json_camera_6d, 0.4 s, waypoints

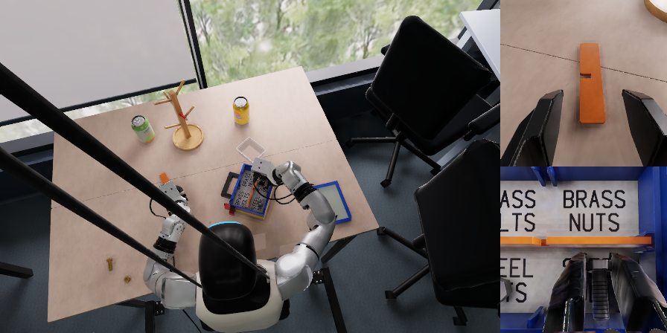R 38 54 1084, -53 23 82, 31 -84 44, 18. L -284 86 1080, -46 -43 78, 85 -47 23, 46. Camera 1041, -2 -46 -89
{"right": {"position": [0.038, 0.054, 1.084], "rotation": [-0.793, -0.482, -0.372, 0.308, -0.844, 0.438], "gripper": 0.018}, "left": {"position": [-0.284, 0.086, 1.080], "rotation": [-0.267, -0.768, -0.582, 0.849, -0.473, 0.234], "gripper": 0.046}}

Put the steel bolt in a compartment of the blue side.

{"right": {"position": [0.038, 0.049, 1.073], "rotation": [-0.788, -0.486, -0.378, 0.306, -0.842, 0.443], "gripper": 0.033}, "left": {"position": [-0.294, 0.083, 1.111], "rotation": [-0.268, -0.768, -0.582, 0.848, -0.474, 0.235], "gripper": 0.046}}
